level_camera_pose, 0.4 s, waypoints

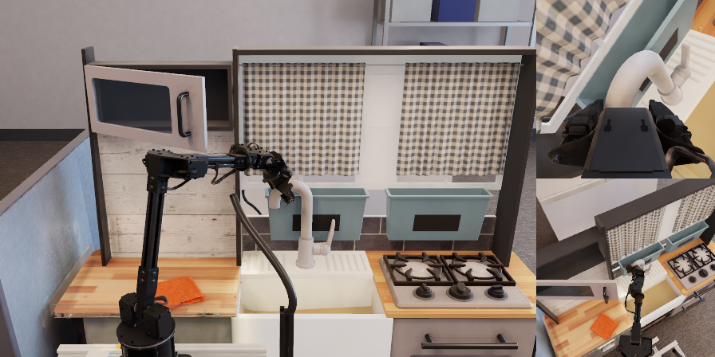R 31 455 1166, 26 72 64, 57 42 -71, 48. Camera 659, 0 34 94, 100 0 0
R508614542526572564557542429048

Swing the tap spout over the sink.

R510615537534571562570525433048
